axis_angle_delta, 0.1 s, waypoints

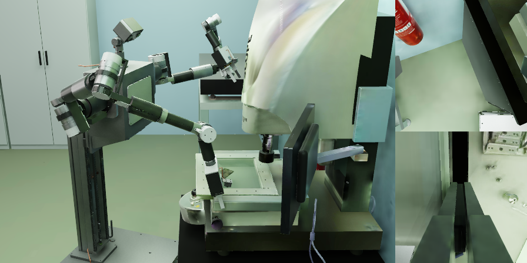R 587 -371 63, 24 9 -97, 36 -93 1, 0. L 416 408 332, 57 -1 -82, 0 -100 1, 82. Camera 995 -1738 857, -32 88 -34, 94 34 0

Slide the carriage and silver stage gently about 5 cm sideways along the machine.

right position: -0.6 1.5 0.0; rotation: 0.88 0.26 0.40 0.9; gripper: 0.1
left position: 0.0 0.0 0.0
